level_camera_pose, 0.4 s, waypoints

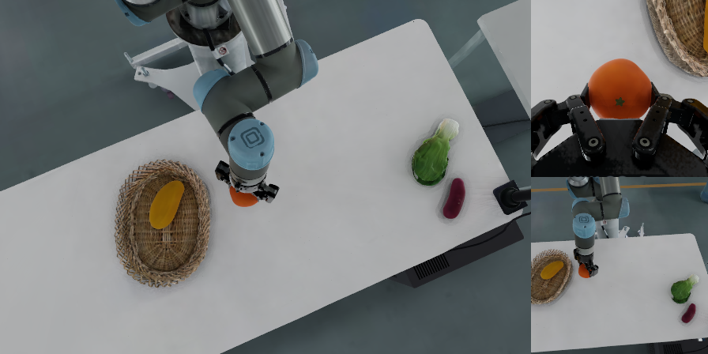R -48 962 108, -8 98 -16, -90 -1 43, 69. Camera 1073, 0 99 15, 100 0 0
R488740277492598484410499543069

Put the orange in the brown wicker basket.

R453737253492598484410499543029
